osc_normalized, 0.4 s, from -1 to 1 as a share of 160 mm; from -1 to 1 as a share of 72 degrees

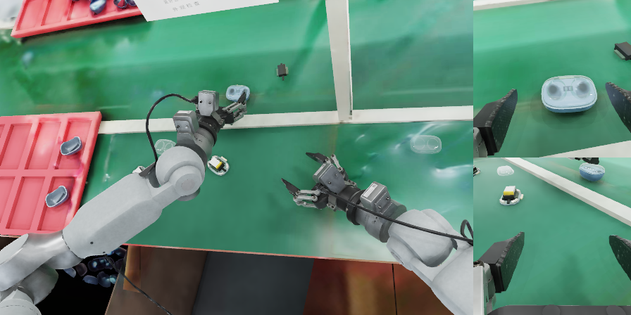R 482 -67 47, 57 74 -35, 79 -61 -1, 80. L 681 111 47, 88 -9 -47, -10 -99 0, 79. Camera 145 -196 846, 39 29 -87, 12 -96 -27

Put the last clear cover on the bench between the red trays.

[0.000, 0.000, 0.000, 0.000, 0.000, 0.000, -0.58, 0.034, -0.056, 0.002, -0.002, 0.002, -0.006, -0.58]
